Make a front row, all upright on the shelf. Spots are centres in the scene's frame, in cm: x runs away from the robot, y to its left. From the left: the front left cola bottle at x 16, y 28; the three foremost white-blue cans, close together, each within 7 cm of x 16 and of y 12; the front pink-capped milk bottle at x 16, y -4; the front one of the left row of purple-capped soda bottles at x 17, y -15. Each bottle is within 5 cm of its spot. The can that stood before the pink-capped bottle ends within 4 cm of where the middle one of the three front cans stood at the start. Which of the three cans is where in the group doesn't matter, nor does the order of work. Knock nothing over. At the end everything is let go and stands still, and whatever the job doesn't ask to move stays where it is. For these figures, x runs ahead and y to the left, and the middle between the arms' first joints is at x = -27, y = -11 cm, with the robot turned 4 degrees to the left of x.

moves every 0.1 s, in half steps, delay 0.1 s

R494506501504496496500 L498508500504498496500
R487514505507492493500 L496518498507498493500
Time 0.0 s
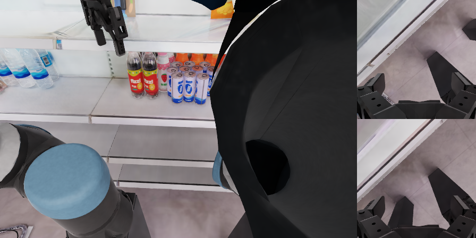C543 R571550360499600500572501430085 L459548367502600501571500430085

R471532509518482484500 L488544495518494484500
R456550516529472475500 L483570490527490475500
R437568524542460468475 L474600495542488462500
R424582532552452463475 L470624503553484453500
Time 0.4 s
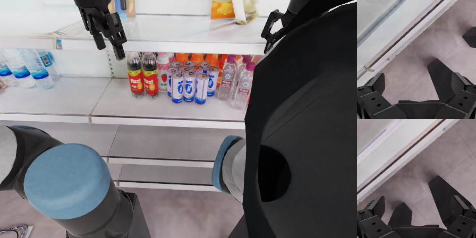C543 R567554361507599509577501437085 L457554367509599510573500432085

R415588543560448462475 L466632515558484450495
R408590551564444462490 L465634525560486450495
R408588557566446465487 L466622535557488454495
R407584559568446469500 L468612541555490457490
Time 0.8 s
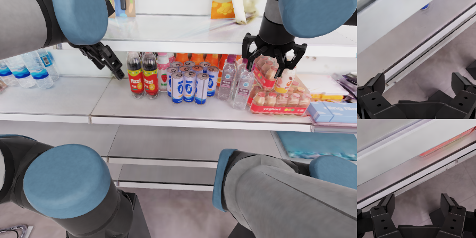C543 R559563367516593533588501453060 L454567369526591531577500437082

R413576559563452474500 L471600545548492463500
R417570560560454480500 L473590545544494468500
R425564561554460484500 L475582546539496472500
R431560561552462487500 L477574546535496473505
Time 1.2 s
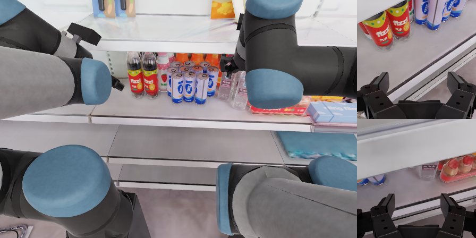C543 R548572375517578560596501473060 L451579376539577551580500440075

R437556562547466491500 L479570548533496475505
R439554562543468492500 L481568550533496475505
R443554560541468494500 L480566560533498475505
R445556561539468496500 L479566570535498473500
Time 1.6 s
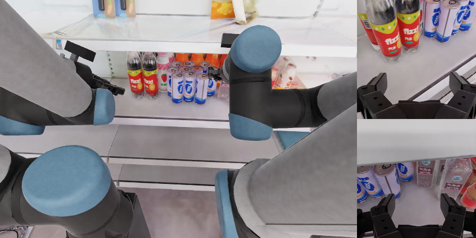C543 R540579385509561578599500489060 L448588384546562564581501441080

R454550552532472497500 L477558586533500473500
R462546540526474499500 L475548600533500473500
R475534526518482500500 L478534590526502479500
R485522512510488499500 L484522579520502484500
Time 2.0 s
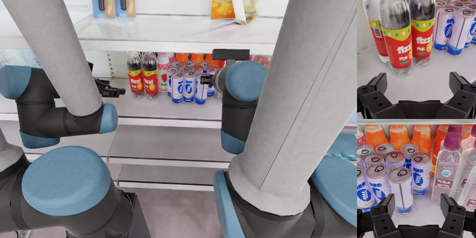C543 R534584392499550587600500500060 L445594395552547571581500441080

R491514505504494500500 L489514551513502491500
R496510500 L493508531507500495500
R498508498 L496506516
R500506498 L497504506
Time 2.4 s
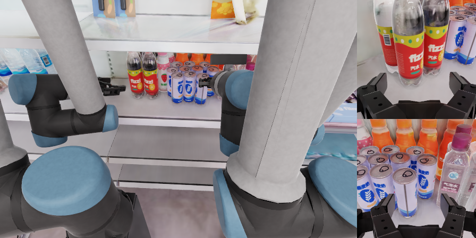C543 R533586393497548588600500503060 L444595402554541574581500441080

R500504498
hold
hold
hold
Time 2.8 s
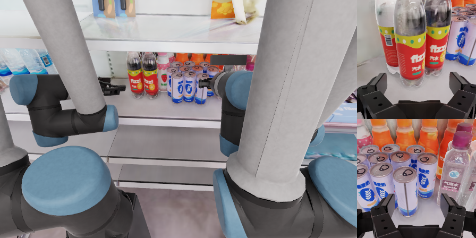C543 R533586392497548587600500503060 L444595402554541574581500441080

hold
hold
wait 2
R497506506504492500500 L507500513502502498500
R497514510506486501500 L511500525
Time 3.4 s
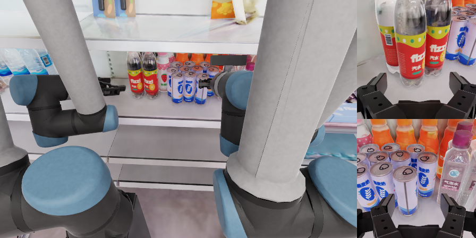C543 R533586392497548587600500503060 L444595402554541574581500441080

R493532529510466501500 L530500561509504493500
R491546545512446501500 L544498595515506490500
R487552569514428503500 L560498615520508486500
R483552585516414504500 L569498626520508486500
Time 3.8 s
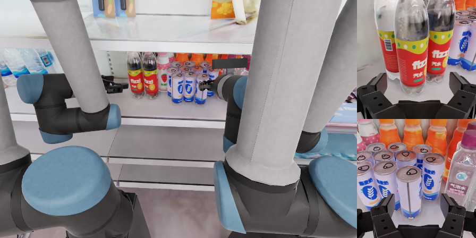C543 R532590396486546588599501516060 L447595408556537574580500440080

R474544594515414506500 L565498609517508488500
R468536597514416505500 L557500588513506489500
R467524583512434505500 L544500563509504493500
R469518569508448505500 L532500544507502495500
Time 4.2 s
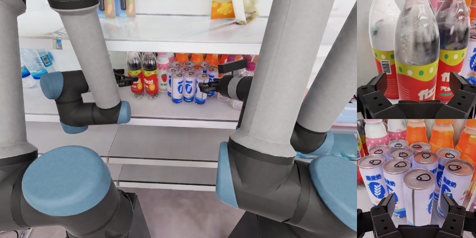C543 R529595407455541580587500549060 L454595421560529575578500437080

R475512550506466505500 L521500528
R480508534504478504500 L512500517
R488506521502486502460 L507500509502500500460
R493504511500492502460 L504500504502500500460
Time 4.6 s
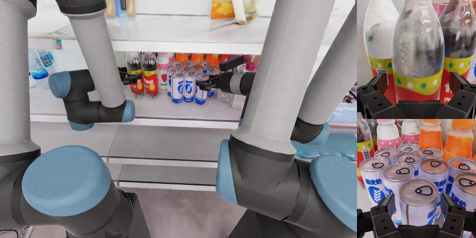C543 R526597413442538572578500563060 L457595425561526575578500437080

R495504506500496500460 L502500502500500500460
R496504502 L502500502500500500460
R498504500500498500460 L500498502500500500460
R498504500500500500460 L500500500500500500460
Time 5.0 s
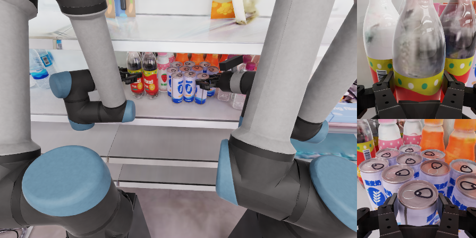C543 R525597414440537570576500565048 L457595425561526575578500437055

R500498500500500500460 L500494500500500500460
R500494500 L500488500500500500460
R500490500 L500484500
R500488500 L500482500
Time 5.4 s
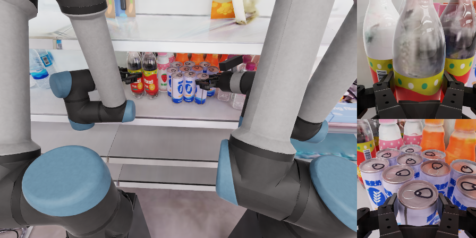C543 R525597414440537570576500565048 L457595425561526575578500437055

R500488498 L500484500
R500490498 L500486498
R500494498 L500490498
R500496498 L500490498
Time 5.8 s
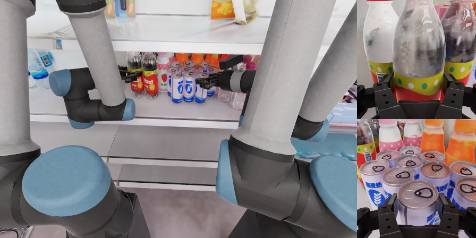C543 R525596414440538570576500565048 L457594426561526575578499437055

L498492498
L498494498
hold
hold
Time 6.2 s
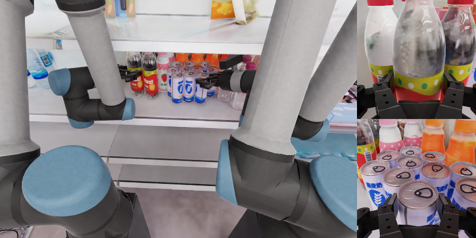C543 R525596414440538570576500565048 L457593425561526575578500437055

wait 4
R497500490 L490502495
R494500479 L481502488
R482500458 L462502476
R472500441 L447502466
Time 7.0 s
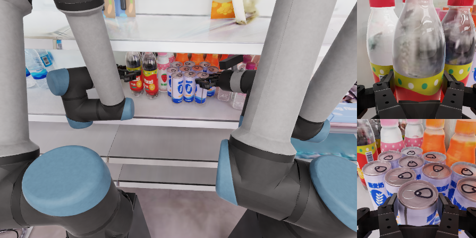C543 R525595413440537570576500565048 L456593424561526575578500437055

R449500430 L425502452
R426500424 L408502442
R397502431 L396500433
R374502439 L389500428
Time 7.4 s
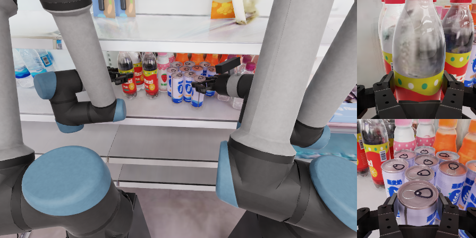C543 R519595406440537571576499565048 L448593420561526575578500437055

R358504455 L391498428
R347504466 L393498430
R341504481 L413504445
R336502493 L432512457
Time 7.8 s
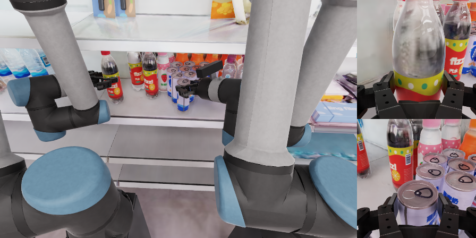C543 R501595399440538571576499565048 L433593410561526575578500437055

R329502504 L455514471
R320502513 L474516481
R313504519 L485516490500500500530
R310504524 L492512495500500500530
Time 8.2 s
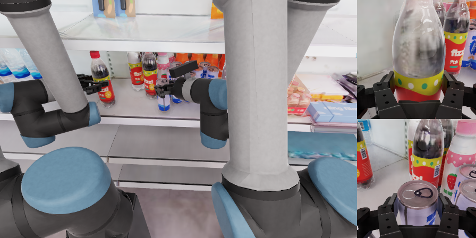C543 R481595400440537571576499565048 L428594407561526575578500437055

R325504524 L496510500500500500530
R339504521 L498508502500500500530
R372506517 L493504493498500502522
R400508514 L486500484496500504508
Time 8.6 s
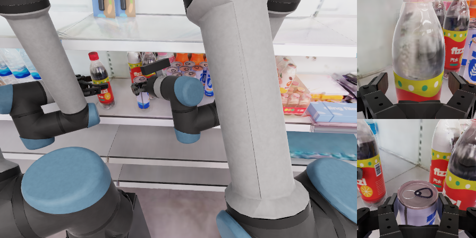C543 R460594403440537571576500565048 L427595406561526575578500437085

R433512509 L466490458487500511500
R455516505 L450480436482500514500
R474516503498500500514 L440470421476500520500
R486514503498500500512 L433464411472500521500
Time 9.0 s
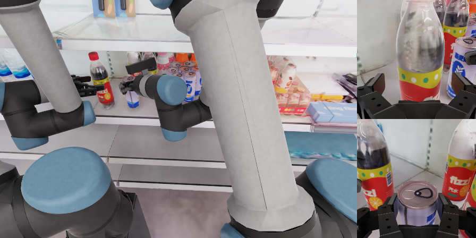C543 R453595404440537571576500565048 L424594403560531574578500437085

R492512501498500500512 L442466422474500519500
R496510500498498500512 L453472433478502518500
R496510500498498500511 L471480453485502512500
R498510500 L483488468489502507500
